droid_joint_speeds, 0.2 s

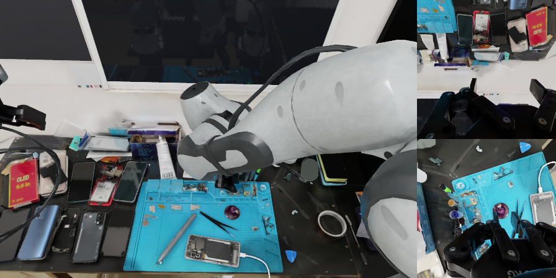R joints 4 0 29 -138 -16 122 -28, 376 -124 145, -10 -33 -94, -95 31 -1, 27. L joints 1 -62 7 -159 5 126 6, 357 358 400, 49 2 -87, 0 100 2, 88. Camera -51 -39 827, 66 -1 -75, 1 -100 2

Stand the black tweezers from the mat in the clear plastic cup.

[0.19, 0.65, 0.08, 0.17, -0.06, 0.26, 0.98, 0.69, 0.00, 0.00, 0.00, 0.00, 0.00, 0.00, 0.00, 0.00]
